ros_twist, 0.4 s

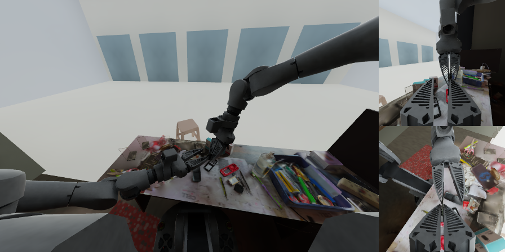R 251 -79 179, -18 30 -93, 92 40 -5, 4. L 262 -38 192, 49 -87 -6, -87 -50 0, 46. Base. Camera -119 24 608, 84 1 -54, 0 -100 -2

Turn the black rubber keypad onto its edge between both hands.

right_twist: {linear: {x: 0.000, y: 0.001, z: 0.001}, angular: {x: 0.01, y: 0.00, z: 0.01}}
right_gripper: {position: 0.000}
left_twist: {linear: {x: -0.001, y: 0.001, z: 0.001}, angular: {x: 0.00, y: 0.00, z: 0.00}}
left_gripper: {position: 0.045}
cmd_vel: {linear: {x: 0.000, y: 0.000}, angular: {z: 0.000}}
